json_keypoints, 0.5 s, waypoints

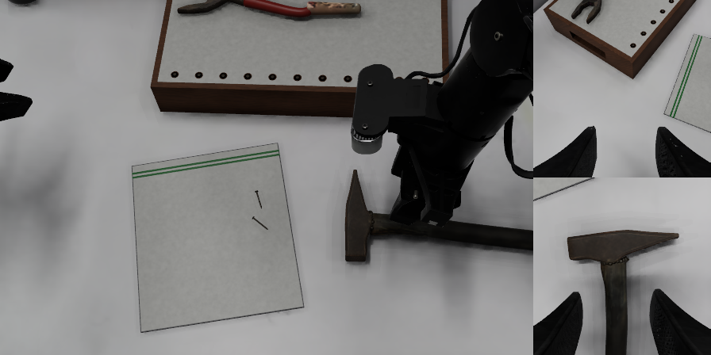R 308 -53 71, -14 33 -94, 98 -9 -18, 44. L 364 323 154, 43 -52 -74, -82 -57 -6, 39. Camera 3 3 707, 44 11 -89, 7 -99 -9
{"right": {"points": [324.5, -91.6, 183.1, 276.3, -49.6, 76.6, 339.0, -55.5, 65.2]}, "left": {"points": [312.8, 386.2, 242.7, 339.8, 306.4, 152.3, 388.0, 340.3, 156.1]}}

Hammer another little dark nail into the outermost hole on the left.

{"right": {"points": [319.1, -102.3, 208.6, 275.3, -58.0, 100.9, 339.7, -64.4, 91.9]}, "left": {"points": [312.8, 386.0, 242.7, 339.8, 306.0, 152.4, 388.5, 340.2, 156.2]}}
